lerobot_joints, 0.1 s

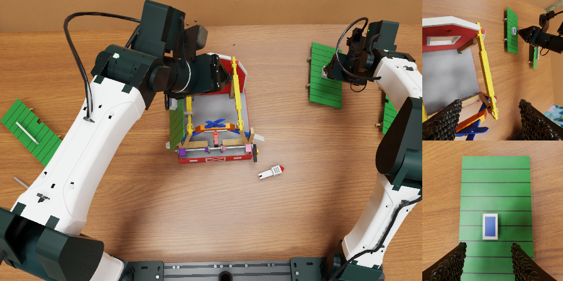R joints -12 130 99 -28 -13 4, 545 -341 70, 52 9 -85, -17 -96 -21, 43. L joints -21 101 98 -52 26 -27, 389 21 276, 33 -60 -73, -17 -80 58, 59. Camera 67 33 789, 35 0 -94, -2 -100 0
{"right_j1.pos": -12.4, "right_j2.pos": 129.9, "right_j3.pos": 98.8, "right_j4.pos": -28.4, "right_j5.pos": -12.5, "right_j6.pos": 4.1, "right_grip.pos": 43, "left_j1.pos": -21.3, "left_j2.pos": 101.1, "left_j3.pos": 98.0, "left_j4.pos": -51.8, "left_j5.pos": 25.9, "left_j6.pos": -26.7, "left_grip.pos": 60}

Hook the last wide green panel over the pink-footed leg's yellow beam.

{"right_j1.pos": -12.1, "right_j2.pos": 131.0, "right_j3.pos": 99.5, "right_j4.pos": -28.1, "right_j5.pos": -12.4, "right_j6.pos": 4.3, "right_grip.pos": 43, "left_j1.pos": -21.3, "left_j2.pos": 101.1, "left_j3.pos": 98.0, "left_j4.pos": -51.8, "left_j5.pos": 25.9, "left_j6.pos": -26.7, "left_grip.pos": 61}
